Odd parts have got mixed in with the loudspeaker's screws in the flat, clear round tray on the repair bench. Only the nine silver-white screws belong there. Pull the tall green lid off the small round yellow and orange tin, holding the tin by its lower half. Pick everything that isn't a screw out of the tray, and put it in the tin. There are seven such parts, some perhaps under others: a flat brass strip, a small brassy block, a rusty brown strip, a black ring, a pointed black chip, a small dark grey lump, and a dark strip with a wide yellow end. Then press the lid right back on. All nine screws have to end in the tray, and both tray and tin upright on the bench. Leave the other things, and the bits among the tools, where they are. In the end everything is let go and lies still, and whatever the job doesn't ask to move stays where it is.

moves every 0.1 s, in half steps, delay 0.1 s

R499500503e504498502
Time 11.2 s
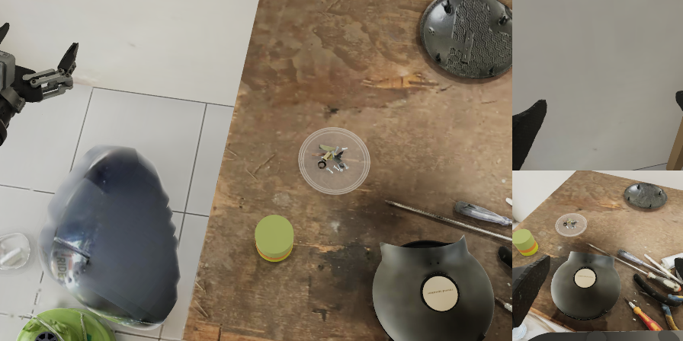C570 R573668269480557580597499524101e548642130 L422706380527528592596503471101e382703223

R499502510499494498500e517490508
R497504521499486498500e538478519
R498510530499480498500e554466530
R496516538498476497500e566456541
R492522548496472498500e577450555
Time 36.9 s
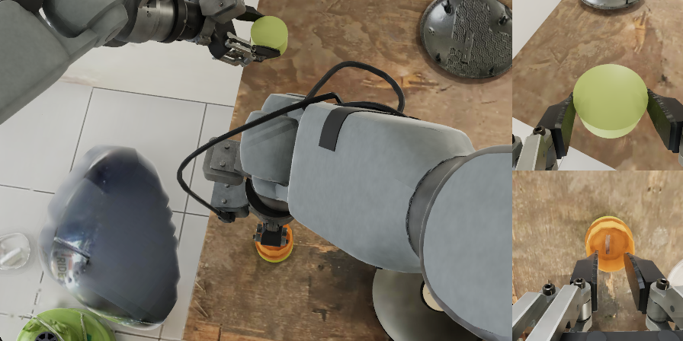C570 R503718307500600500516500599025e537571265 L504713380573564521528500404055e390647296

R510516557501504502500e506534520
R521524582501506502500e507550529
R530530597502508503500e507560533
R541536602504510502500e508570535
R551538600502512499500e509576532
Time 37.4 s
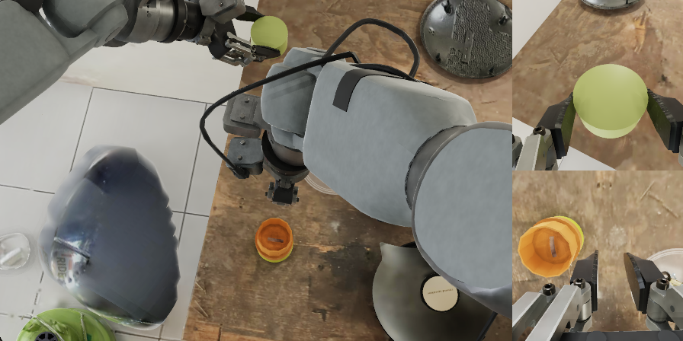C570 R508723323499600500520500598025e538580270 L504713380573564521528500404055e390647296

R555540591500512500500e507578529
R559538581502512499500e506572525
R558534562501512497500e506562517
R544526543500510500500e503548512
R529516527500506500500e502530506
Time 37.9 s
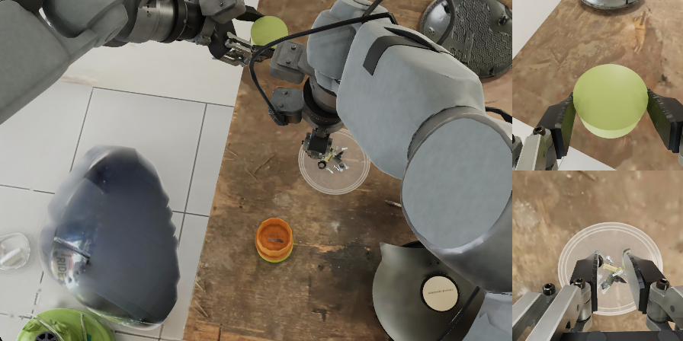C570 R521732342500600500529500596025e540596276 L504713380573564521528500404055e390647296

R514506510e501512502
R502502503
hold
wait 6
R498506501500500500494
R498510501500500500494
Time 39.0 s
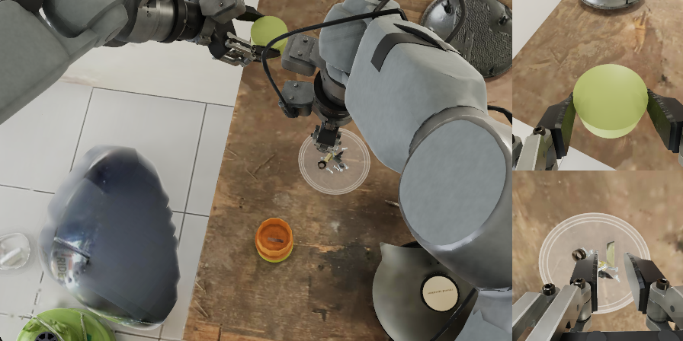C570 R524734344500600500531500595025e540599277 L504713380573564521528500404055e390647296

R497508499500500500490
R498506501502500499493
R498508501
R496510498
R497510499
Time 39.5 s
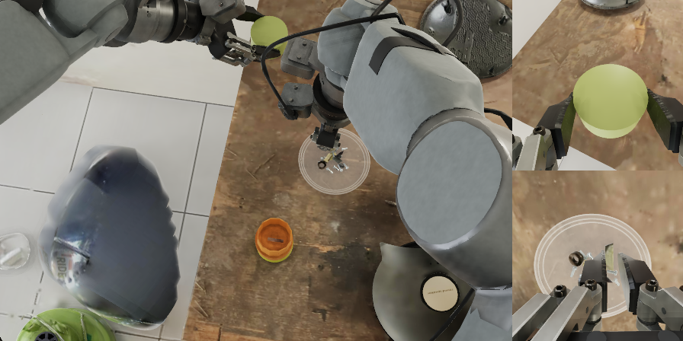C570 R524736344500600500531500595015e540601277 L504713380573564521528500404055e390647296

R498510501
R498508501
R498504501
hold
hold
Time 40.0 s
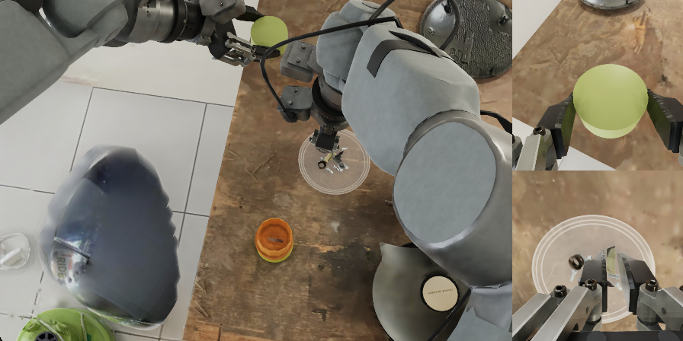C570 R524737345500600500531500595015e539602278 L504713380573564521528500404055e390647296

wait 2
R497500499500500500495
R499500498500500500495
R499500498500500500492
R500500500500500500493
R500500500500500500495
R500500500500500500495
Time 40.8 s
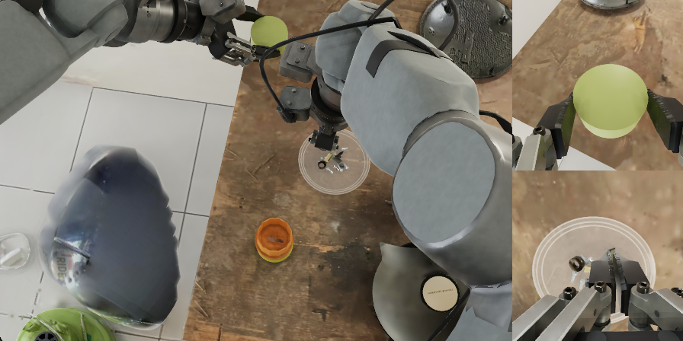C570 R524737344500600500531500595006e539602278 L504713380573564521528500404055e390647296

R500500500500500500495
R500500500500500500495
R500482500500500500504
R500464500
R516444492
R531438482
R539436475
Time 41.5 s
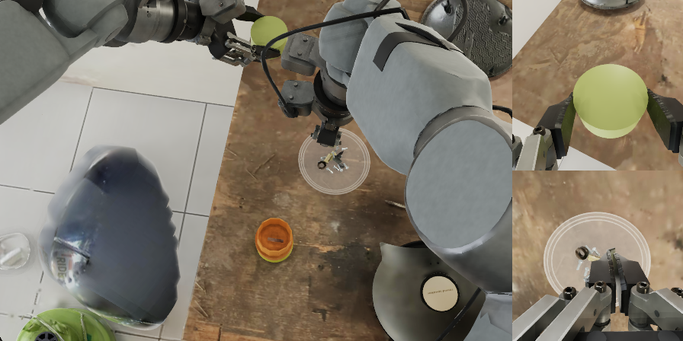C570 R526728343500600500531500595006e542596275 L504713380573564521528500404055e390647296

R535436473
R521460484
R508486495
R500500496
hold
